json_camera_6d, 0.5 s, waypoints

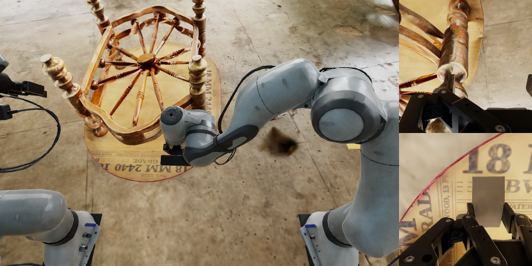R -78 95 955, 1 44 90, -100 -2 3, 37. L -533 -120 691, 1 6 100, -100 2 1, 88. Camera 906, -1 -51 -86
{"right": {"position": [-0.078, 0.095, 0.955], "rotation": [-0.034, 0.900, -0.435, -0.999, -0.025, 0.027], "gripper": 0.037}, "left": {"position": [-0.533, -0.120, 0.691], "rotation": [0.022, 0.998, -0.057, -1.000, 0.022, 0.008], "gripper": 0.088}}

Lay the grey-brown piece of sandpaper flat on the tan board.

{"right": {"position": [-0.079, 0.097, 0.960], "rotation": [-0.036, 0.901, -0.433, -0.999, -0.027, 0.027], "gripper": 0.000}, "left": {"position": [-0.533, -0.121, 0.691], "rotation": [0.022, 0.998, -0.057, -1.000, 0.022, 0.008], "gripper": 0.088}}
